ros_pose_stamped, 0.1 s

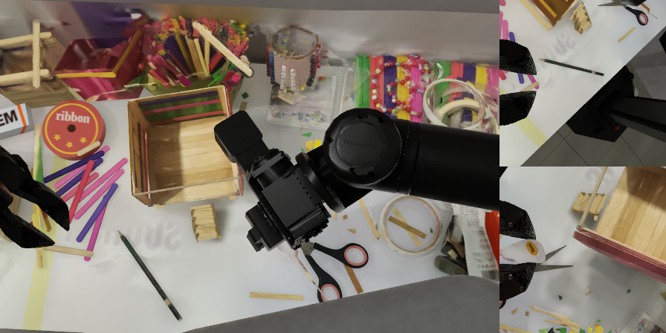R 291 5 73, 2 2 -100, 60 -80 0, 31. L 262 316 132, -32 -38 -87, -76 64 0, 21. Camera 153 36 897, 28 2 -96, 6 -100 0
right_pose: {position: {x: 0.2906, y: 0.0046, z: 0.0732}, orientation: {x: -0.949, y: -0.316, z: -0.015, w: 0.007}}
right_gripper: {position: 0.0307}
left_pose: {position: {x: 0.2617, y: 0.3156, z: 0.1322}, orientation: {x: 0.407, y: -0.876, z: 0.111, w: 0.234}}
left_gripper: {position: 0.0214}

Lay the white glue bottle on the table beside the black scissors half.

right_pose: {position: {x: 0.2478, y: 0.0147, z: 0.0528}, orientation: {x: -0.996, y: -0.090, z: 0.016, w: -0.004}}
right_gripper: {position: 0.0000}
left_pose: {position: {x: 0.2616, y: 0.3156, z: 0.1321}, orientation: {x: 0.406, y: -0.876, z: 0.111, w: 0.233}}
left_gripper: {position: 0.0220}
